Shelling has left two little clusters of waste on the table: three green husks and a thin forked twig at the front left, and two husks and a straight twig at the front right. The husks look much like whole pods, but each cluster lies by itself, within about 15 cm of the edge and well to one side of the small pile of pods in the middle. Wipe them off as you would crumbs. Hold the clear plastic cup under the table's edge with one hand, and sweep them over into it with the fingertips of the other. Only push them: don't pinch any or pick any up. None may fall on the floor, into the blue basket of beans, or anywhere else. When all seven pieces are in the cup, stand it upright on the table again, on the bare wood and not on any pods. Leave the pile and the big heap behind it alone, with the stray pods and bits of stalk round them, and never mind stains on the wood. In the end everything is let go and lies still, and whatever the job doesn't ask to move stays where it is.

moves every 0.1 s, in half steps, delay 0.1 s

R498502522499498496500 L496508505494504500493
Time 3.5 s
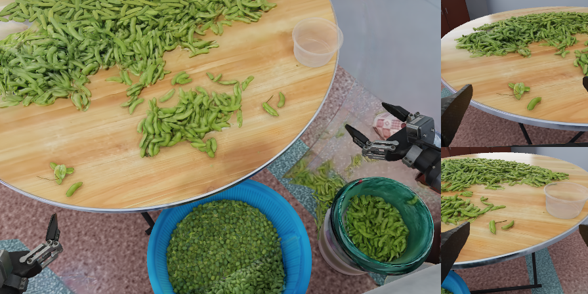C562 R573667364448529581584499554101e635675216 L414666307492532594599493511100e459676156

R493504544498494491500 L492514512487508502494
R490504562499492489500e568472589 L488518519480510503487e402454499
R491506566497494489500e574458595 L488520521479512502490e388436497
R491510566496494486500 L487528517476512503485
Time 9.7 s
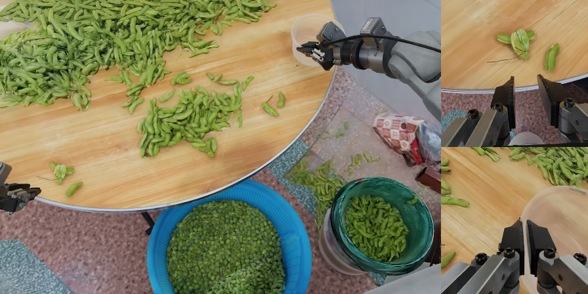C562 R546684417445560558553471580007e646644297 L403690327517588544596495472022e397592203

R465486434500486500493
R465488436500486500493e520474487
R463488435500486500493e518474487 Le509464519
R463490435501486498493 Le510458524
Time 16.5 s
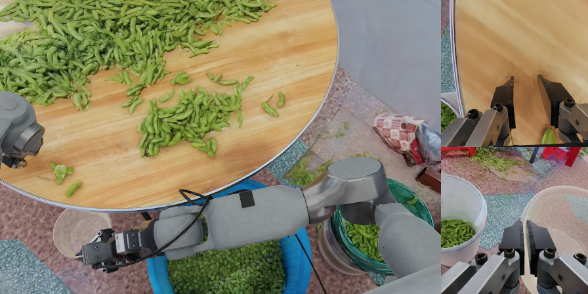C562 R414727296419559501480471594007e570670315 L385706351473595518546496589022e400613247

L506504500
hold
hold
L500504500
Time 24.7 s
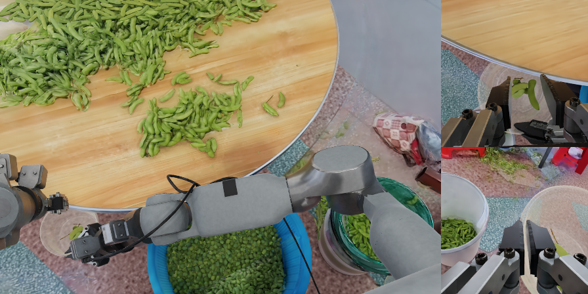C562 R407727296420560493471471591007e562664318 L413700322497596529598496522030e397591213

L503484505500500500509e513452518
L497484503499500502509
L499486504500500500507
L500486506e514462515
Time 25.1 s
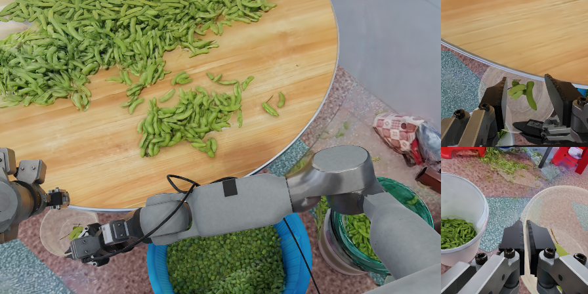C562 R407727296420560493471471591007e562664318 L414697323497596529598496521038e399584215

L500486506e519450520
L493486502
L494494498
Le506488508
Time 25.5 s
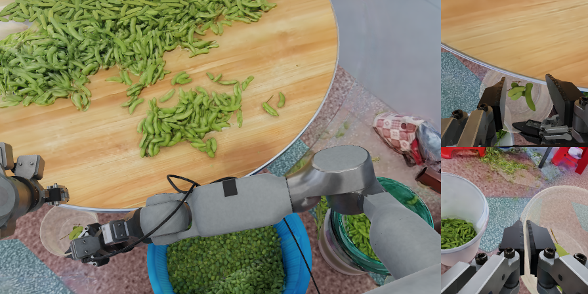C562 R407727296420560493471471591007e562664318 L414694323497596529598496521039e401579217

Le506488508
hold
hold
hold
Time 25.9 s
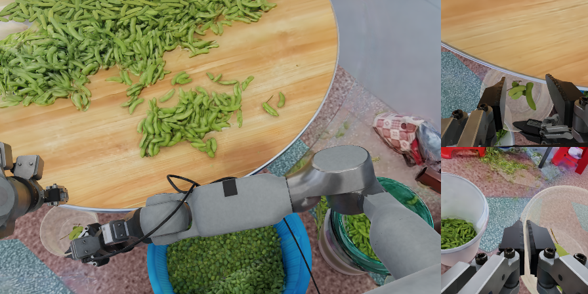C562 R407727296420560493471471591007e563664318 L414695323498596529598496521039e402578216

hold
R518500482500496500493 L518502495504512499500
R535500464500490500493 L537504488509524496500
R548500451498486499493 L550506477510532495500e500500463
R551498448498486499493 L553506474510534493500e505490468
R557496454499486502493 L552504473512536495500
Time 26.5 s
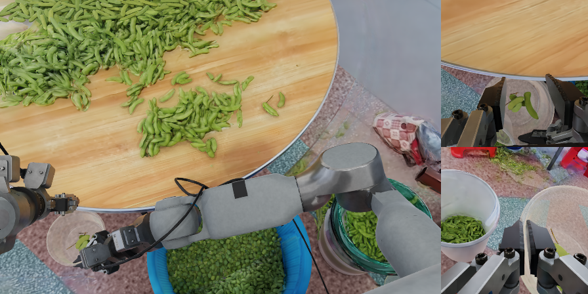C562 R416728289421560487464471589007e569663320 L423695321507593536600493499039e401580210

R561496455499484502493 L552506473512534495500
R566498467500486500493 L557506475512534493500e504494478
R568494474500488500493e560500503 L557506477512534493500e509484490
R572494483500490500493e565498500 L550510471509536496500
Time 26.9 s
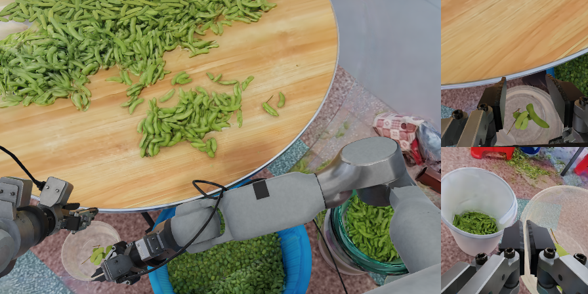C562 R429727282423560480455470584007e579661322 L435695317521589541596490473039e401581205

R570492489498490499493 L554510472510534495500
R569490493500488500493 L553508474512534493500
R570492497500488500493 L553508476512534493500
R571494498499490502493e565486498 L551510475512534493500
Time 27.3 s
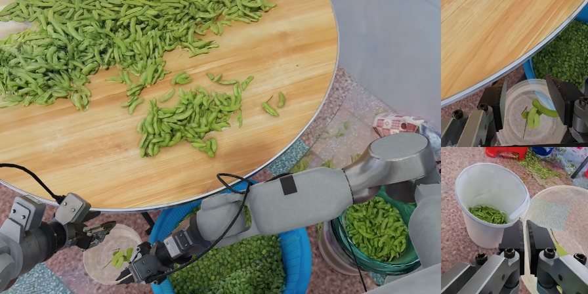C562 R443726280424560473448471581007e591658322 L447696311535584542585490449039e401582203

R571494500500490500493e566488494 L553512476512534495500
R571492500498490499493 L551516475510534495500
R568488503499488502493 L550514477510536493500
R570490510500490500493 L548514479512534493500
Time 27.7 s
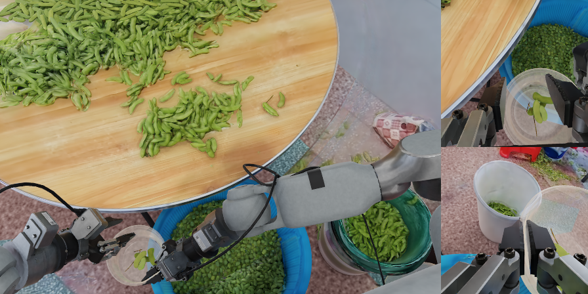C562 R458725280427559467442471576007e604654322 L459697306549579538568493427039e400585204

R571494508500490500493 L546516478512534495500e489526516
R569492508500490500493 L548516477512536495500
R569494512500490500493e558484481 L547514480512534495500
R569492514500490500493e556486479 L545518480512534495500
